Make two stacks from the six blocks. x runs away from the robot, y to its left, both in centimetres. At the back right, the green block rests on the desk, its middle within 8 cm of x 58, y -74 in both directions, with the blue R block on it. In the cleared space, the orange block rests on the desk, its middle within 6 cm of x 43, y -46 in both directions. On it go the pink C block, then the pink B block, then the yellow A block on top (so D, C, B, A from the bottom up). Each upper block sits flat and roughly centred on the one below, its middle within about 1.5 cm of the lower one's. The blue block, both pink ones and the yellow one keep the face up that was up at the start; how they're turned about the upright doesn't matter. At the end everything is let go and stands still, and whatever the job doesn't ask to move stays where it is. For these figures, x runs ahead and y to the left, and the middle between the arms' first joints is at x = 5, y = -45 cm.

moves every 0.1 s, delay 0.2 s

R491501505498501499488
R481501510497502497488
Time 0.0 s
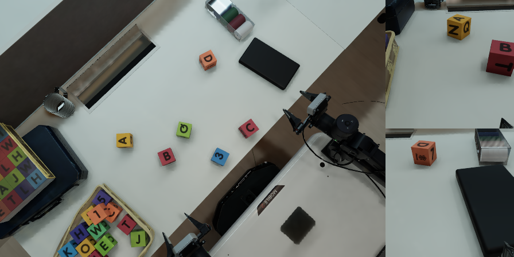C581 R587738309429525566568503573088 L485737205436525572575503566088

R473495515497504498493
R469489519498505500500
R467489520497506501500
R467491519496505500500
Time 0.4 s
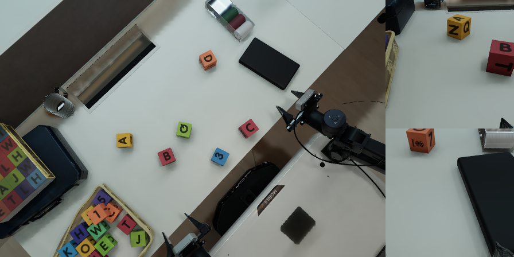C581 R579742313434536566571502570076 L485737205436525572575503566088

R468494519496506498500
R468495518495506497500
R468497518494506497500
R470499517493506496500
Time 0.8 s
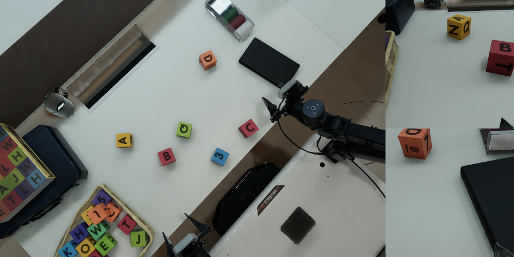C581 R566741320440544567576503565076 L485737205436525573575503566088

R471502516493506495500
R471502516493506494500
R471503516493506494500
R471503516493506494500
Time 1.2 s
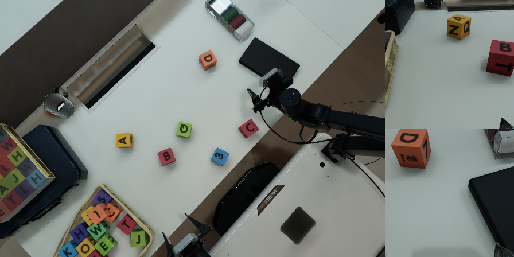C581 R554741327448554567580503560076 L485737205436525573575503566088

R471503516492506494500
R472503515492505494500
R472503515493505494500
R473504515493506494500
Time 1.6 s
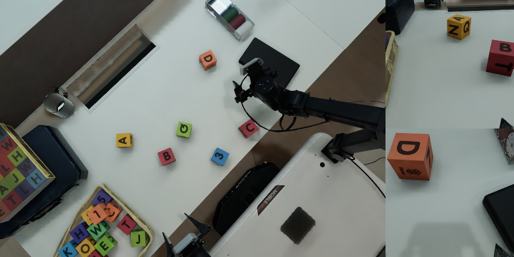C581 R542742333457563564584503554076 L485737205436525573575503566088

R473503515493506494500
R476503513494505494500
R485502508496503495500
R488502506497503496500
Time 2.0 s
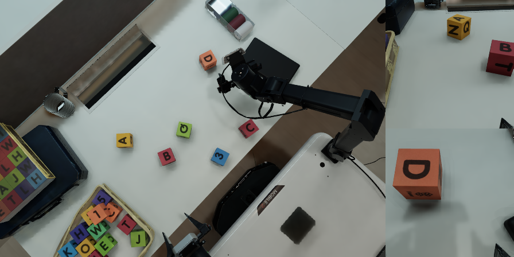C581 R530744339465571561587501549076 L485737205436525573575503566088

R488500506497503497500
R488500506498502498500
R491500505498502498500
R492500504
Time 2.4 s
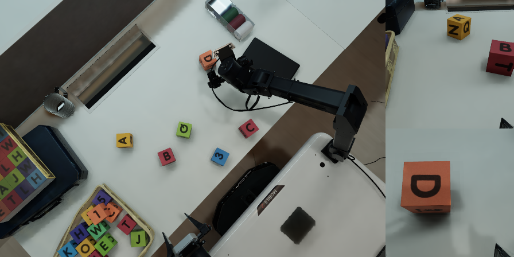C581 R525744342469575559589500546076 L485737205436525573575503566088

R494499503
R495499503499501499500
R494498503
R494499503
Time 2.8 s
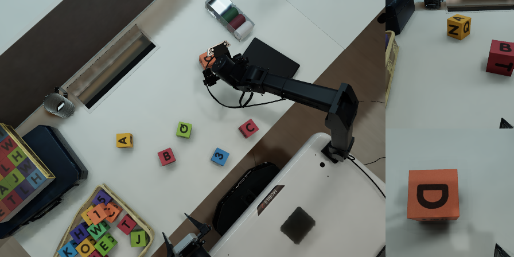C581 R522745344471576558589499546076 L485737205436525573575503566088

R495500503
R497499502
R499498501
R500498500
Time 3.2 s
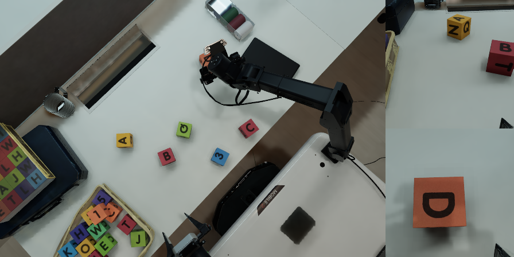C581 R520745345472577558589499545076 L485737205436525573575503566088

hold
hold
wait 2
R497505505
R495512509500499499500
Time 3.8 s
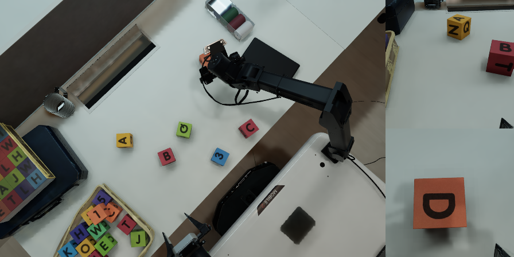C581 R520745345472577558589499545076 L485737205436525573575503566088

R493520514500497499500
R491523516500496500500
R489521516501497501500
R488520516
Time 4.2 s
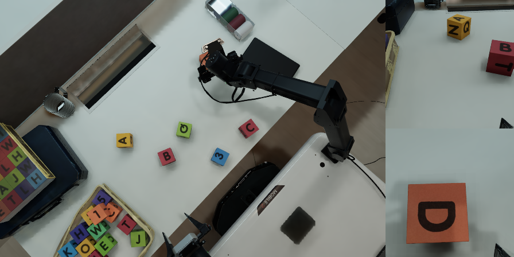C581 R518752349472577557589498546076 L485737205436525573575503566088

R489515512500498501488
R492512510500499501488
R495505505500499501460
R497501502500499501460
